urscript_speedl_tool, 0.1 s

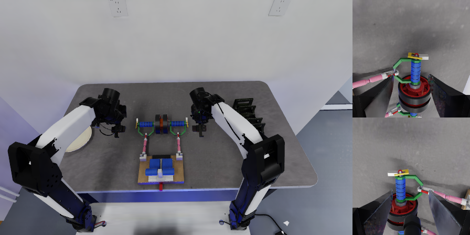R 90 645 516, -11 91 40, 2 41 -91, 48. L -245 644 514, 13 89 43, -4 -43 90, 49. Camera 815, 0 76 64, 100 0 0

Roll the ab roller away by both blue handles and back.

speedl(in_tool([0.030, 0.012, -0.023, 0.00, 0.00, 0.00]), a=5) # right
rq_move(110) # right
speedl(in_tool([0.025, -0.008, -0.025, 0.00, 0.00, 0.00]), a=5) # left
rq_move(109) # left
